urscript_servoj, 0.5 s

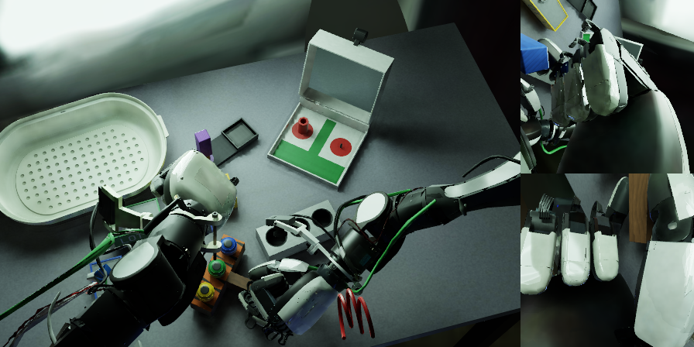R joints -41 -80 66 -91 46 -90, 317 57 30, 37 37 -85, 71 -71 1, 17, tips 42 94 67, 45 51 72, 24 75 5, 38 73 -10, 51 70 -25. L joints 8 -43 28 52 29 44, 386 137 192, 0 0 -100, 72 -70 0, 21, tips 35 -92 74, 37 -45 76, 22 -73 12, 37 -72 -1, 51 -71 -14. Camera -18 164 1008, 46 -17 -87, -35 -94 0
servoj([-0.7193, -1.3999, 1.1482, -1.5844, 0.8012, -1.5724]) # right
rq_move(211) # right
set_thumb([0.042, 0.094, 0.067]) # right
set_index([0.045, 0.051, 0.072]) # right
set_middle([0.024, 0.075, 0.005]) # right
set_ring([0.038, 0.073, -0.010]) # right
set_little([0.051, 0.070, -0.025]) # right
servoj([0.1442, -0.7545, 0.4908, 0.9048, 0.5142, 0.7742]) # left
rq_move(199) # left
set_thumb([0.035, -0.092, 0.074]) # left
set_index([0.037, -0.045, 0.076]) # left
set_middle([0.022, -0.073, 0.012]) # left
set_ring([0.037, -0.072, -0.001]) # left
set_little([0.051, -0.071, -0.014]) # left

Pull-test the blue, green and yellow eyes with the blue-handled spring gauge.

servoj([-0.7156, -1.4187, 1.1536, -1.5731, 0.7928, -1.5989]) # right
rq_move(255) # right
rq_move(249) # left
